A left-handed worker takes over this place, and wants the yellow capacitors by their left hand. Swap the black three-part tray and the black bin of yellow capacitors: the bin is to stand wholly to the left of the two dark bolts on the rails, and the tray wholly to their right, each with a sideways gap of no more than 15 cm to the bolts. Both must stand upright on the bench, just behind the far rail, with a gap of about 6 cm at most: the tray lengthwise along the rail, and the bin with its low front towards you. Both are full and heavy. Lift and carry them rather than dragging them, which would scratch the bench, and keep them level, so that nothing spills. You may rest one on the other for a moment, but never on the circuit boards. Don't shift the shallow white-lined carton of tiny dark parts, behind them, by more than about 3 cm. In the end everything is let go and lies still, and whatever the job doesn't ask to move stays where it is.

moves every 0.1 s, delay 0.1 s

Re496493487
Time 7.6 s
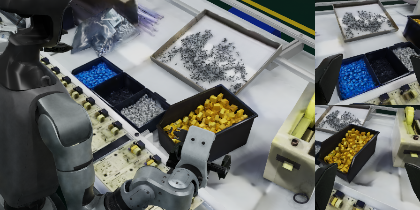C542 R526665399540530587590504457082e469672360 L438666503592526528530496405082e396678453

Re492486475
R499498502e490479468
R499495505503498499500e492476470
R499494505503498499500e494473471
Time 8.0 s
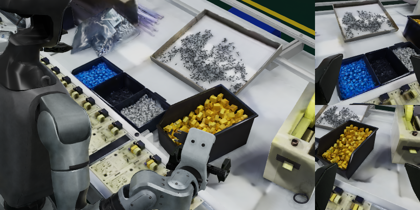C542 R526666398541533585590503456082e467667353 L438666503592526528530496405082e396678453

R500494504503499499500e495470473
R501496502e497465473
R501497501e498460475
R501499500502502501500e500457477
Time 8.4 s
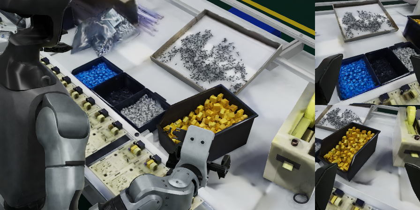C542 R525665399539531587591502459082e465658344 L438666503592526528530496405082e396678453

R502499499502502502500e502454481
R502499498502502501500
R503499497502503501500
R502501497501503501500
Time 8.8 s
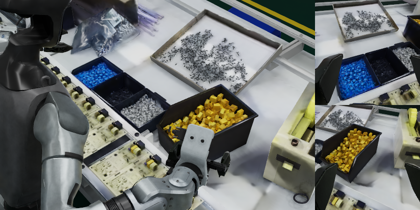C542 R525664400539529588591502459082e466647339 L438666503592526528530496405082e396678453

R501504497499502502500
R501503498
hold
hold
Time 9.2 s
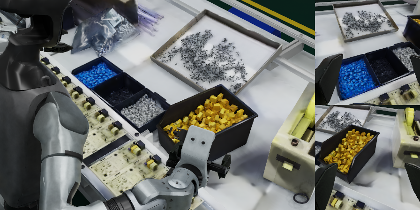C542 R526664399540529587590504457082e466646339 L438666503592526528530496405082e396677453

Le486495497
Le473488493
L502498498e465482492
L504496499e467479493
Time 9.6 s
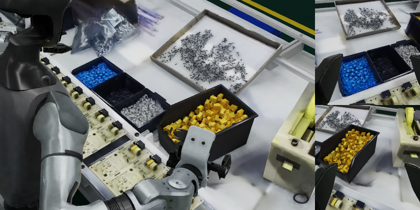C542 R526664399540529587590504457082e466645338 L438667503591528529531496405082e391675451

L502497500e466474493
Le465469493
Le466465495
L499499501498498498500e469462497
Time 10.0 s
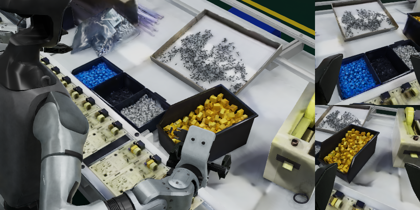C542 R526665399540529587590504457082e466645338 L439667502592528527529498404082e381667450

L499499502498498498500e472458499
L498499503498497498500e476455502
L498500503498497499500e480453505
L498500503499497499500e485452507
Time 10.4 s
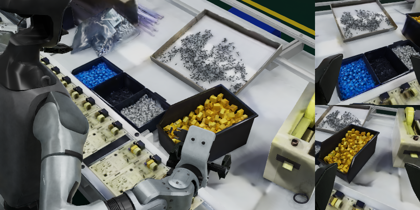C542 R526665399540529587590504457082e466645338 L439666502592527526528498404082e372656450

L498500503499497499500e490452511
L498500503e494463509
L498501503
L498502502
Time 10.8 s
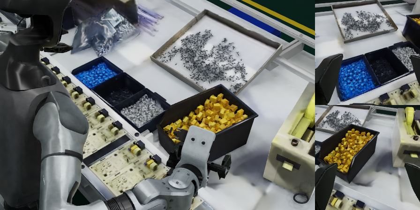C542 R526665399540529587590504457082e466645338 L439666502593526528529497404082e369644452

L498505500
L498504500
L499502500
hold
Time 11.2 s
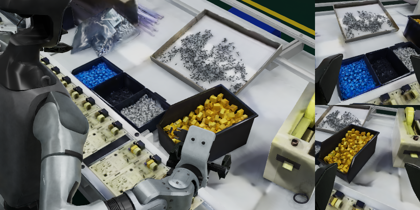C542 R526665399540529587590504457082e466645338 L438666503592526529530497405082e369642453

hold
L506506497499499503500
L513511494497497505500
L527523488495493510486
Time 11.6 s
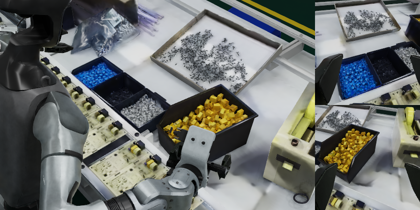C542 R526665399540529587590504457082e466645338 L439667503591528530532497405082e369641454

L537533484492490513486
L547542478491488517478
L549550476489485520485
L548555472487484522479
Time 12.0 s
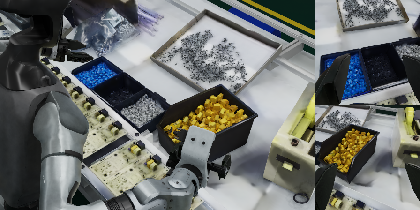C542 R526665399540529587590504457082e466645338 L455676499583541539544497410059e376644464

L542562471486483524486
L532571467483486527483
L527567469487490528489
L516545482494493522490
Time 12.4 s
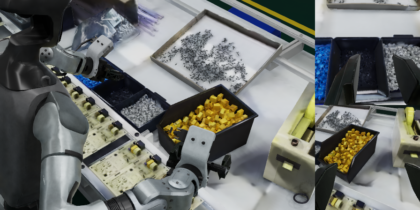C542 R526665399540529587590504457082e466645338 L474691491564562545562493422036e398659476

L511528490498495515495
L504513498500497508500
L503503500
L502498502
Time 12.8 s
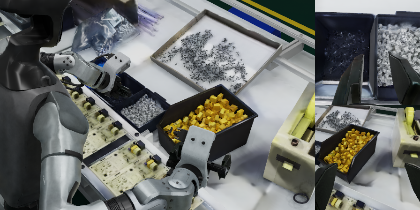C542 R526665399540529587590504457082e466645338 L477701487550574545568499426030e410667475

L504496500
L504496500
L504495500502502499500
L503496500
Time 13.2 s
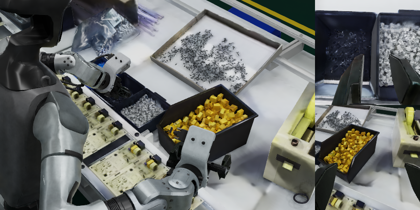C542 R526665399540529587590504457082e466645338 L477702487549574545568500426030e410667475

L503497500
L502498500
hold
hold
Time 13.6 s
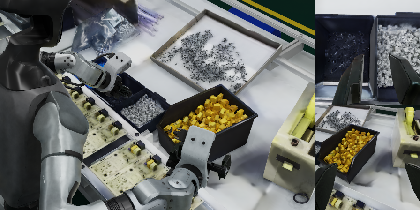C542 R526665399540529587590504457082e466645338 L478701487550574545567500426030e410666475

hold
L500509500
L500517500
L500529502
L500535503
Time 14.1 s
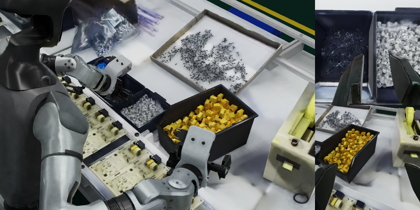C542 R526665399540529587590504457082e466645338 L478704486551574545566500425030e410668474

L500531503
L499524504
L499513503501500500471
L498507502501500500471
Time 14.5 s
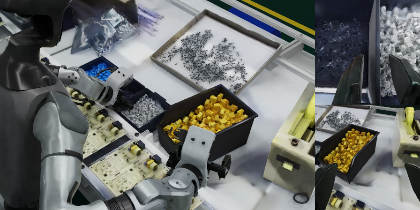C542 R526665399540529587590504457082e466645338 L479713487551573545567500425023e411670471

L496506501500500501485
L497503497499500501492
L497503498499500501492
L497503498499500501492
L498498499501501503492
L499494501503501505492
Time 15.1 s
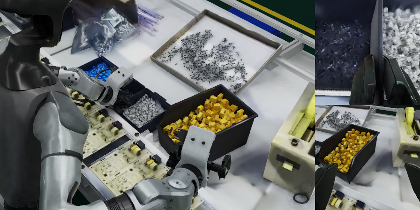C542 R526665399540529587590504457082e466645338 L479714487551573546567500425010e411670471

L501489503504502506492
L504484506505502505492
L507480508505502504492
L510476510507501503492
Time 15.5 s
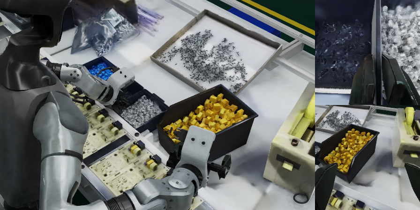C542 R526665399540529587590504457082e466645338 L477713487545577545563508423010e413669472

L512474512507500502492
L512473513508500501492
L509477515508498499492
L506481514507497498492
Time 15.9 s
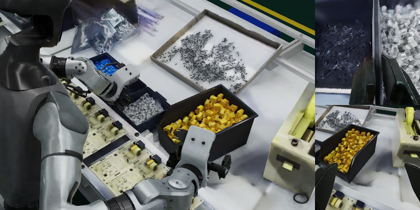C542 R526665399540529587590504457082e466645338 L479709487542578546559515421008e416668474

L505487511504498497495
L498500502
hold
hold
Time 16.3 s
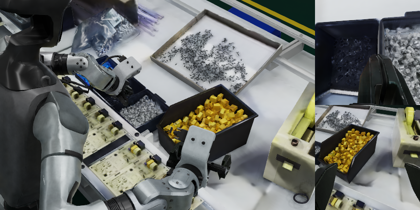C542 R526665399540529587590504457082e466645338 L481705490543575551561518423000e417667475

L500500500
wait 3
L498500497498501495528
L496501494496501490528
L496501493495501487520
L498500493495501485500
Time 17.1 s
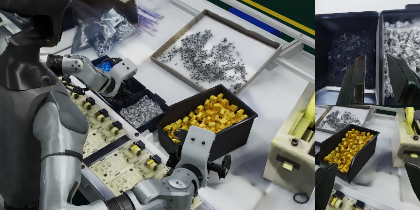C542 R526665399540529587590504457082e466645338 L479707488547574548562511422026e413667474

L500509496497501489500
L501518499499500493500
L502522501501500497500
L499524501
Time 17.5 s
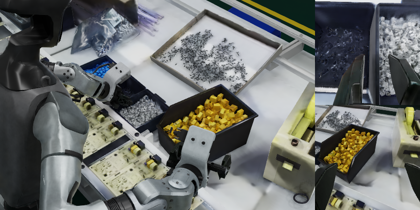C542 R526665399540529587590504457082e466645338 L478710487556570544562500422028e408669472

L499515501501500500473
L499508501501500500472
L496507500501500502486
L497506498500501502492
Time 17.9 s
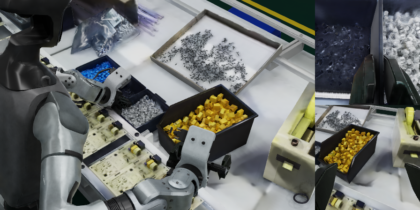C542 R526665399540529587590504457082e466645338 L479714488557569545563499422010e408671470

L497506498500501502492
L497506497499501502492
L497506498
L497506497
L497506498
L497506498
L497506498
L497506497
L497506497
L496506498
L497506497
L497506497
L497506498
L496506498
L497506498
L499502499502501505492
L500498502504501507492
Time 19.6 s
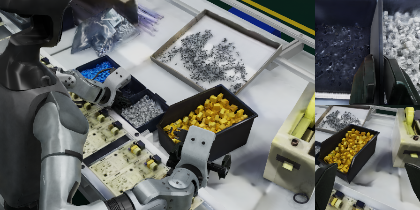C542 R526665399540529587590504457082e466645338 L479714488557568545562499422010e408671470

L501494503506501509492
L503489506508501508492
L505486507508500507492
L507482510509500505492
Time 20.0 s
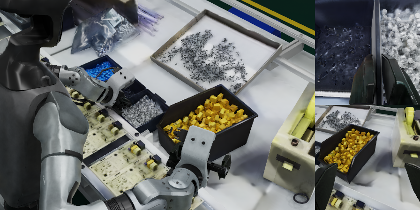C542 R526665399540529587590504457082e466645338 L479713488551572547559510420010e411670471

L508483509507499501491
L507484510507499499491
L506485511506498497491
L506485511506498497491
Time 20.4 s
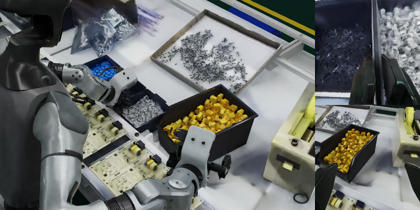C542 R526665399540529587590504457082e466645338 L479713487548574547557515419010e414670472

L506485511506498497491
L506485511506498497491
L506486510505498496491
L506488508504498496491
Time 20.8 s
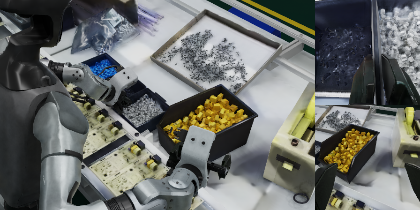C542 R526665399540529587590504457082e466645338 L479712488546573549558517420010e414670472

L507490505502499496491
L505493503501499497491
L502497502
hold
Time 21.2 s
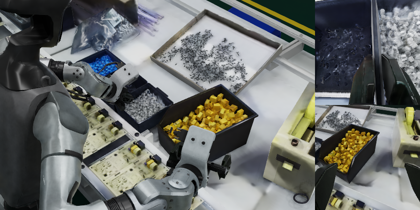C542 R526665399540529587590504457082e466645338 L480710490548571552559517421010e414669473

hold
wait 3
L495499507
L491498514499501500491
L483496526
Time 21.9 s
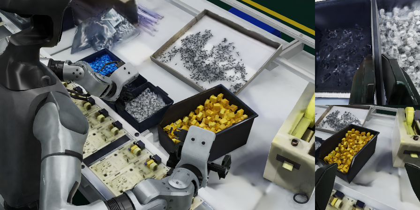C542 R526665399540529587590504457082e466645338 L480709491549570552559517421010e413668473

L478495533498502500491
L474496536497502500491
L472497539497501499491
L470500540
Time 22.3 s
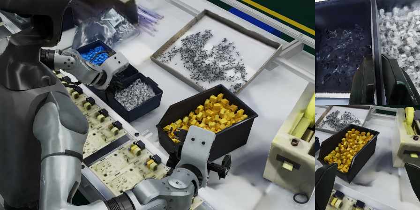C542 R526665399540530587590504457082e466645338 L472708502550572549556517419010e406663477

L469502542
L472500541
L475498539502499497491
L481496532502499497491
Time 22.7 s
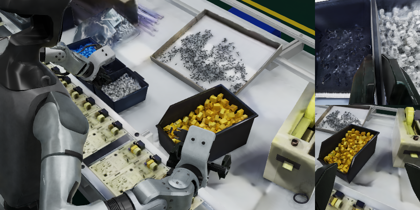C542 R526665399540530587590504457082e466645338 L462711513549574546555514418010e400658478

L484495526502499498491
L490494519502498498491
L494493514502498498491
L496493512502497498491
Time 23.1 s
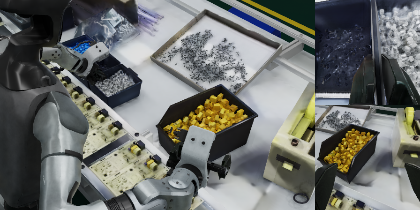C542 R526665399540530587590504457082e466645338 L458712518550574545554514417010e399656478

L496493511502497498491
L496492511503497498491
L497492511503497498491
L497493510502497498491
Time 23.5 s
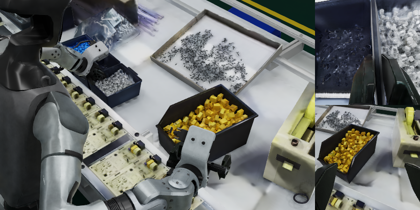C542 R526665399540530587590504457082e466645338 L457711519551573545555513417010e398656478

L498495508
L498498504
hold
hold
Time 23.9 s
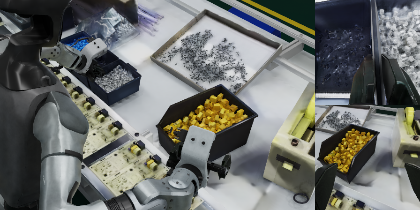C542 R526665399540530587590504457082e466645338 L457710521550572548557514419010e398656478

hold
L500503499500501501491
L501507498501502502491
L500511498
L501513498
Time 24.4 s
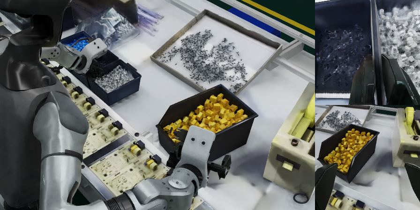C542 R526665399540530587590504457082e466645338 L457711521550572548557514419010e398656478

L501511499
L500508499
L500507497499501501519
L500506496499501501519
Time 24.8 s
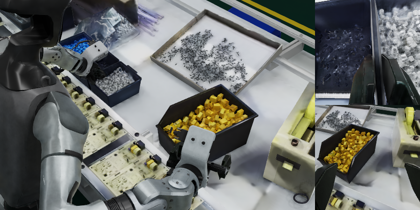C542 R526665399540530587590504457082e466645338 L458711523551569550557516420012e399658478

L496513491495502504515
L487531479490502509500
L487531479490502509500
L490524484493502507500
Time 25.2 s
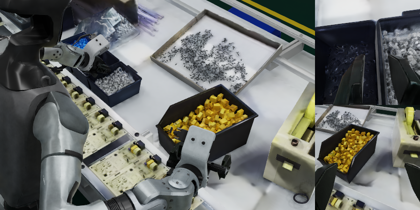C542 R526665399540530587590504457082e466645338 L459709525553566553558517420028e400657478

L495515489495501504500
L497495494495501500500
L498477497494501497500
L502463496493502494500
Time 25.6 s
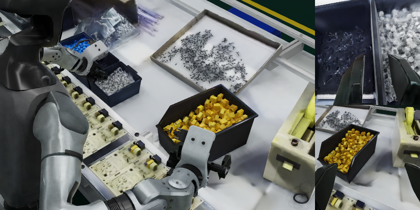C542 R526665399540530587590504457082e466645338 L456711522550571549556516419028e399656478

L509457495493502491500
L522467484494501492500
L533476476496501494500
R503504507498502501500 L547482463498501496500
